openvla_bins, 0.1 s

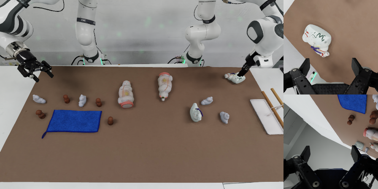R -488 -79 813, 69 73 3, 32 -34 88, 84. L 634 -149 1016, 5 38 92, -62 74 -27, 84. Camera 875, 2 -60 -80

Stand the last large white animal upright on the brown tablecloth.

128 128 128 128 128 128 246 130 125 132 127 126 131 245
